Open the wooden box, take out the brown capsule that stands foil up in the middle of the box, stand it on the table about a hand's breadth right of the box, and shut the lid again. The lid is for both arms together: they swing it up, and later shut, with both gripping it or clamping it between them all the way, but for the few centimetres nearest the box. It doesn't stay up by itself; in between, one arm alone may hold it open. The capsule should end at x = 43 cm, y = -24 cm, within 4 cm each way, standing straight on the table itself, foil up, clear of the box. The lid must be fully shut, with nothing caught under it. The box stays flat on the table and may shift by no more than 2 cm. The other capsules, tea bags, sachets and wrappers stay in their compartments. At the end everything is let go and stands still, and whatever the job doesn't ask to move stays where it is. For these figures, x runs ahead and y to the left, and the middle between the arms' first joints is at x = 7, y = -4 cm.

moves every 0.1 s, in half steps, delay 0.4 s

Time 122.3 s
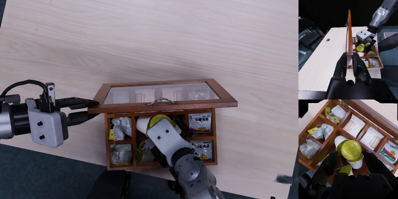C589 R511674236468584544580499560063e545620181 L481631250587547513501524403012e424594202

R498498504
R498498504
R498498504
R498498504
R498498504
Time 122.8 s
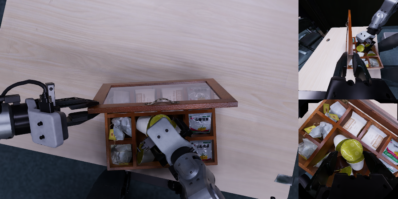C589 R511675236468584544580499560063e545620181 L481631250587547513501524403012e424594202

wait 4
R500500500500500500494
R500500500500500500494
R500500500500500500488
R498500499499500502488
R499500497499498502488
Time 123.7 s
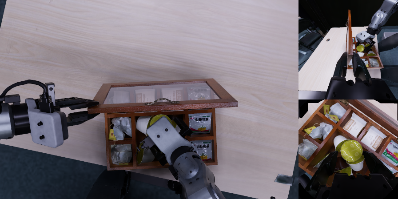C589 R511675236468584544579499561063e545620181 L481631250587547513501524403012e424594202

R499500497497498501494
R498500499499500502494
R499486497500500500494
R499472497500500500504
R503448495504500502500
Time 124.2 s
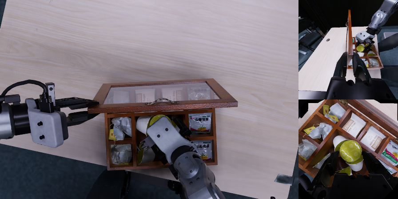C589 R511675237468583545579498561058e545620181 L481631250587547513501524403012e424594202

R509436491506502506500
R535424485510504507500
R558418481510504510500
R591438483506512506500
R605460486502518505500
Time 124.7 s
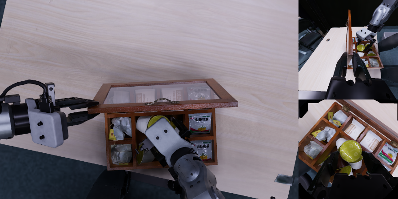C589 R510669236466583545579499562058e547619180 L481631250587547513501524403012e424594202

R620488496499524502500
R627500509497528501500
R625508529497532501500
R631516536496536500500
R617516545494540499500
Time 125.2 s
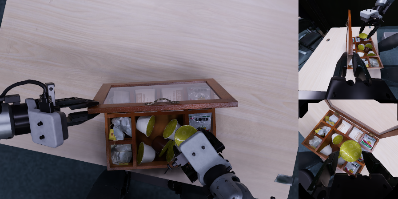C589 R526658232466580550583500556058e557616172 L481631250587547513501524403012e424594202

R604514547492544498500
R586514546489546499500
R578520540488548498500
R571528541488548498500
R570534540488548498500
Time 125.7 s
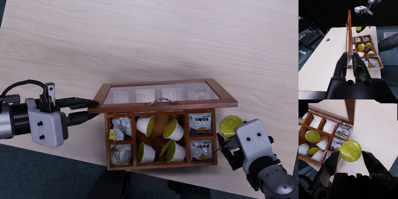C589 R551660239479582554594503533058e561613174 L481631250587547513501524403012e424594202

R561554535490538497500
R552568530494528494500
R536568517497516494500
R524558506498508495500
R518540501
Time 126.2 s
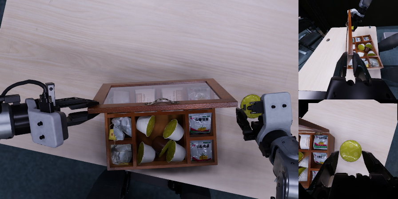C589 R561666249493585551600506505058e558613186 L481631250587547513501524403012e424594202

R513528500
R512514502
R511506501
R508504493
R507504490
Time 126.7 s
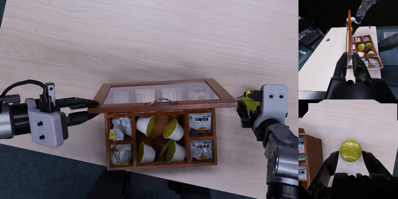C589 R565678252499587550600504495058e554611195 L481631250587547513501524403012e424594202

R506504492
R508504493
R508504493496502498525
R506504492496502498525
R505500498500500500517
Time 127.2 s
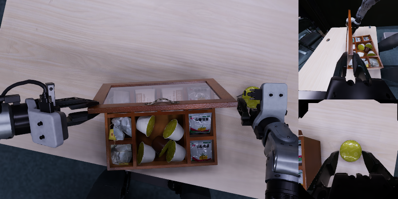C589 R566679253499586552600504496058e553610196 L481631250587547513501524403012e424594202

R502494508
R502492508
R503494506
R501494507
hold
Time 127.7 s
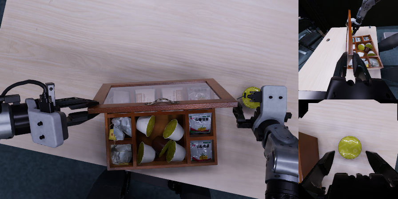C589 R566680251499587549600504495079e553610196 L481631250587547513501524403012e424594202

hold
hold
hold
hold
hold
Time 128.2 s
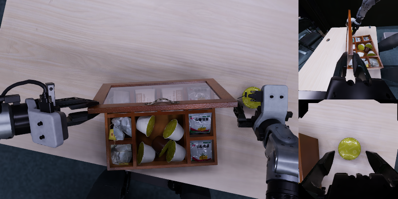C589 R566679252499587550600504495079e554611195 L481631250587547513501524403012e424594202

R499486497
R498472495
R495440488501498498500
R490418485500494500500
R482392483504478497494
R475382484504464497494
R465380481505446496488
R459382480506436494488
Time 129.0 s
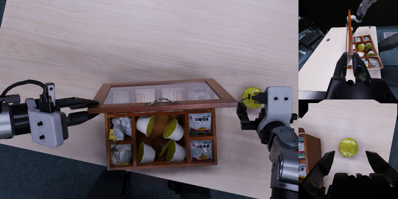C589 R567673250500587550600502496079e556612191 L481631250587547513501524403012e424594202

R457394479506428494488
R454402484506426494490
R453410491507424495488
R452416492507424495490
R455426494508424493489
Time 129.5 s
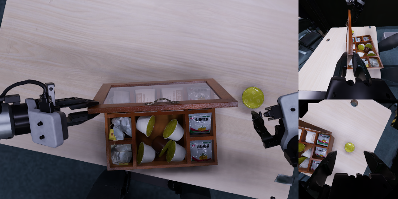C589 R565647248489585552596495529067e568605184 L481631250587547513501524403012e424594202

R457432495508424493492
R458442498509426491489
R462450503510428490491
R455468508510428490488
R450482512510428490490
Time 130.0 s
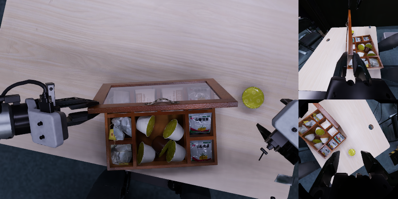C589 R556628246465584542564488576051e577591184 L481631250587547513501524403012e424594202

R446514516508440493491
R446536521506450492495
R457552520505474496492
R467554519504490497493
R483538516503502499495e489508512
